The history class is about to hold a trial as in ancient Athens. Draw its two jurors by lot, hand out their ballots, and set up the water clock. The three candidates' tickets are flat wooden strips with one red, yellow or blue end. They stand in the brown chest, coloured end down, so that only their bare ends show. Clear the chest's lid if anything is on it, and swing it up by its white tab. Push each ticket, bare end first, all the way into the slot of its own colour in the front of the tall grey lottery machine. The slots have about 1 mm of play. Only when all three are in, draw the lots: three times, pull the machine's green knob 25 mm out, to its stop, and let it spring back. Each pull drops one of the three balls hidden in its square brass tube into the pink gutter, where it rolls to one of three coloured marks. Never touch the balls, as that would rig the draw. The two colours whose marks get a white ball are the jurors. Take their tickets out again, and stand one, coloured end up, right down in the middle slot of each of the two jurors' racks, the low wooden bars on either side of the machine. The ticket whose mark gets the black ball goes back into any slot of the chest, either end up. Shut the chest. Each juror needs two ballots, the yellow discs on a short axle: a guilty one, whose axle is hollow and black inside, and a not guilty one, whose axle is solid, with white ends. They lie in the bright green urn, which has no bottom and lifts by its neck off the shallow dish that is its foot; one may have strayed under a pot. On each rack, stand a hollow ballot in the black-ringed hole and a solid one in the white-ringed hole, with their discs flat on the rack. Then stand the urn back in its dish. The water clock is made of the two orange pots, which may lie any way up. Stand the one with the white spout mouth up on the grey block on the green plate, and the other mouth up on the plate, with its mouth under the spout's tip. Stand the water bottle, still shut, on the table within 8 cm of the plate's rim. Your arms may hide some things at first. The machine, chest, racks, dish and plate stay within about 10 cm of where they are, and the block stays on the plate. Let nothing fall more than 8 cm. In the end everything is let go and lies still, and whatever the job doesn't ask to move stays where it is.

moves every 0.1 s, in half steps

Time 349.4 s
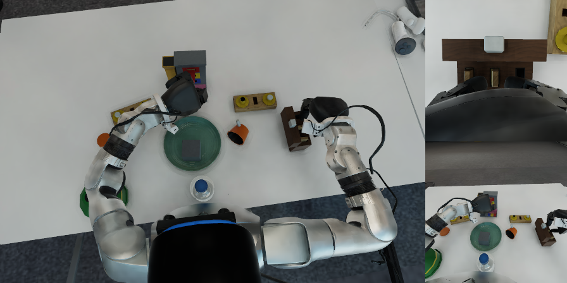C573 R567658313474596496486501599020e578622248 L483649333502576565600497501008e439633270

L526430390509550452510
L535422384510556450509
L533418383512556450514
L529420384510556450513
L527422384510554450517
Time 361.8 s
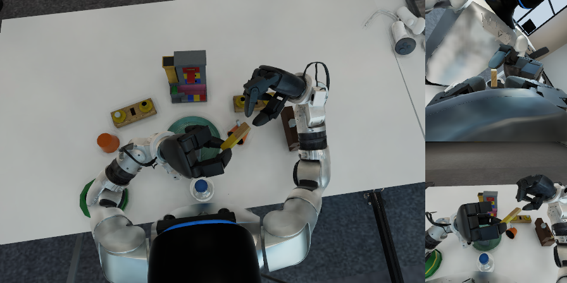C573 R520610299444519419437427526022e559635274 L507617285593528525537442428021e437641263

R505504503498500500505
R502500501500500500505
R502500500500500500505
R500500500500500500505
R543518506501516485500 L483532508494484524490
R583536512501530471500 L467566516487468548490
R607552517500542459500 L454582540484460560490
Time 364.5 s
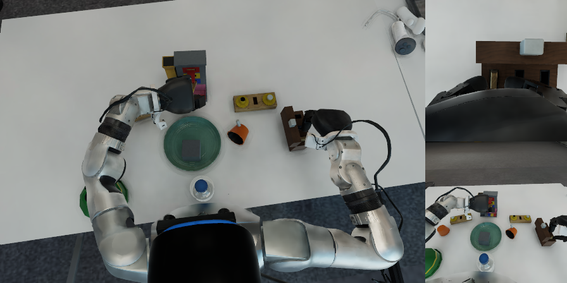C573 R567658305473596495486501599020e579622239 L483654333509589545598500481021e443623277

R504498501
hold
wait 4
L500500508
L499500515502502500490
L498504517
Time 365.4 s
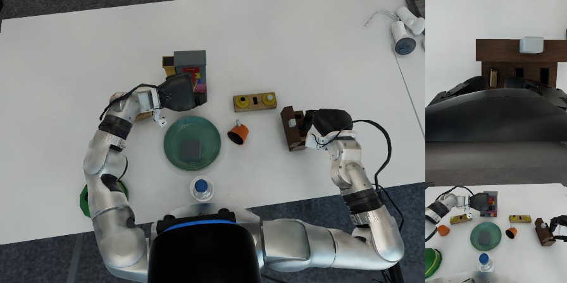C573 R568658305474597496486501599020e579622239 L484652334511589545598498481021e444622278

L496508516
L493508512
L490508511
L487508507
L487506505501498504490
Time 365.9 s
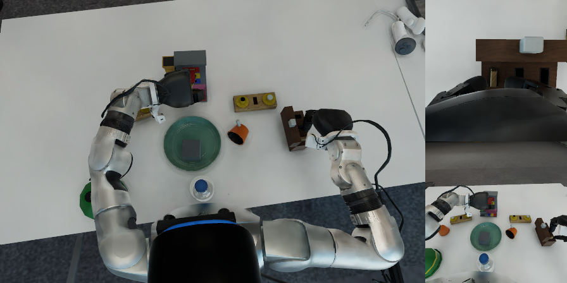C573 R568658305474597496486501599020e579622239 L482653337510588545598498481021e447621280

L495510505511490501490
L505514505521482501490
L510514506525476500490
L510512506525476500490
L508508506520480499490
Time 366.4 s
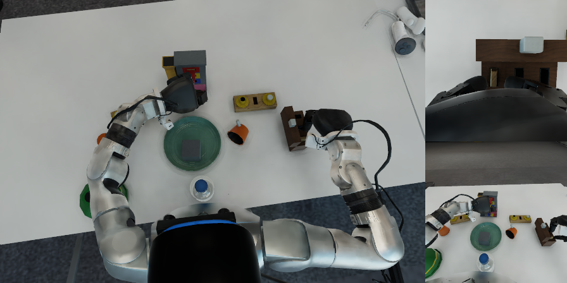C573 R568658305474597496486501599020e579622239 L484656337504582558600500493021e443628276

L508506506520480499490
L508508506521480501490
L508506506520482499490
L503504505513490501490
L500500502506496500490
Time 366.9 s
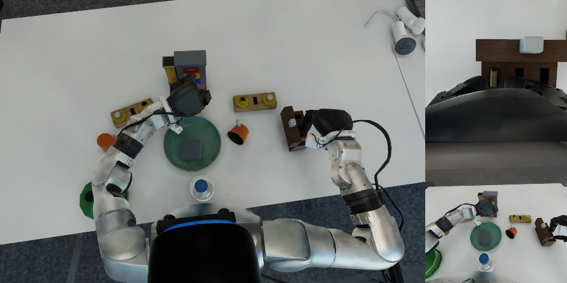C573 R568658305474597496486501599020e579622239 L485657338498575566600499504021e443634273

hold
hold
L500502506
L501502512
L500500516500498500490
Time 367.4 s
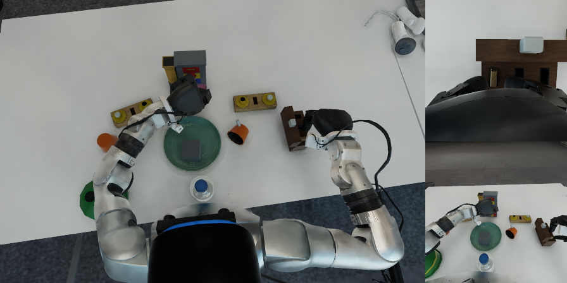C573 R568658305474597496486501599020e579622239 L485658339498574567600499505021e444634273

L500500516
L500500510500498502515
L501500506500498502515
L500500502500500502512
L502502500500500502508
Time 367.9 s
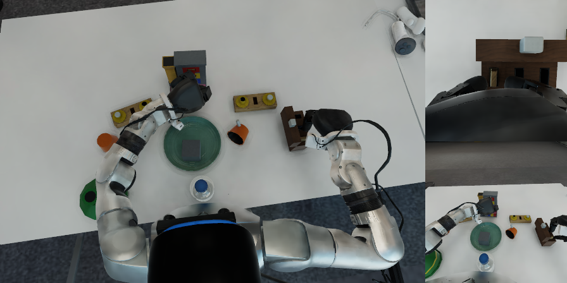C573 R568658305474597496486501599020e579622239 L485657341497574567600499506024e446633274

L502500500500502502507
L502500500500502502506
L504502499500502500505
L502506483500502500505
L501508471500500500505
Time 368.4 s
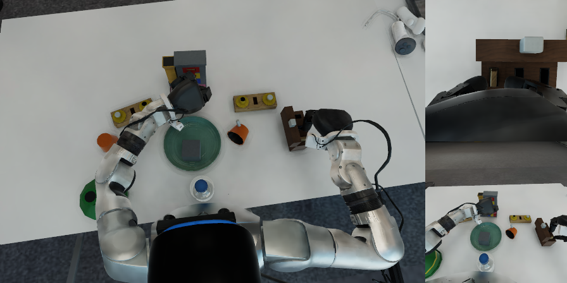C573 R568658305474597496486501599020e579622239 L485658341496574567600500506025e445633274

L504506466500500500505
L505502478500500500505
L504498491500500498481
L501500496500500498481
L498504499500498498487
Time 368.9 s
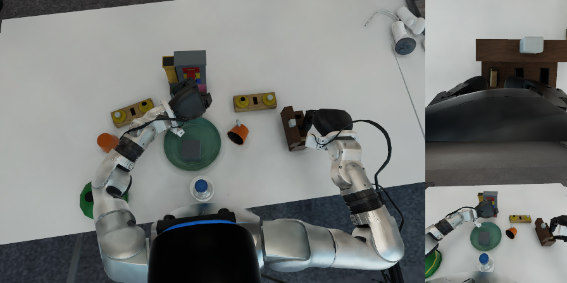C573 R568658305474597496486501599020e579622239 L486658337496573568600501505015e443635271

L498504499500500498495
L498504499e494494501
hold
hold
hold
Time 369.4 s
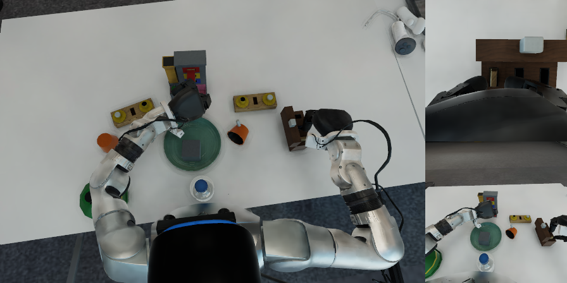C573 R568658305474597496486501599020e579622239 L486659336496574567600500505009e442635271

L500496508
L499496515
L499498511
L499500511
L497500513
